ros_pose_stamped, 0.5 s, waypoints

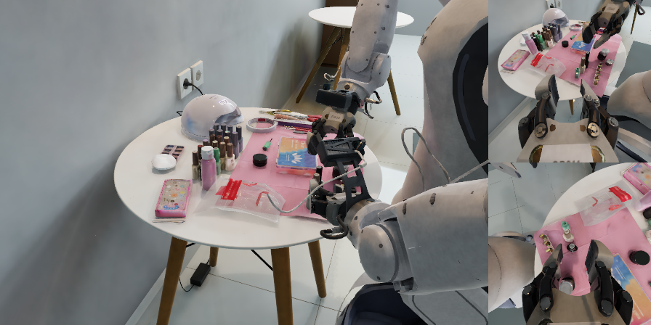R 298 7 101, 24 75 -62, 95 -31 -1, 43. L 258 184 124, 55 -79 -26, -82 -57 0, 42. Camera 183 820 554, 30 -81 -51, -94 -35 1
right_pose: {position: {x: 0.2976, y: 0.0071, z: 0.1010}, orientation: {x: -0.731, y: -0.526, z: -0.349, w: 0.260}}
right_gripper: {position: 0.0427}
left_pose: {position: {x: 0.2577, y: 0.1842, z: 0.1240}, orientation: {x: 0.705, y: -0.367, z: 0.538, w: 0.281}}
left_gripper: {position: 0.0417}

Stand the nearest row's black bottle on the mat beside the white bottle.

right_pose: {position: {x: 0.3281, y: -0.0043, z: 0.1385}, orientation: {x: -0.728, y: -0.527, z: -0.355, w: 0.258}}
right_gripper: {position: 0.0437}
left_pose: {position: {x: 0.2578, y: 0.1842, z: 0.1240}, orientation: {x: 0.705, y: -0.367, z: 0.538, w: 0.281}}
left_gripper: {position: 0.0419}
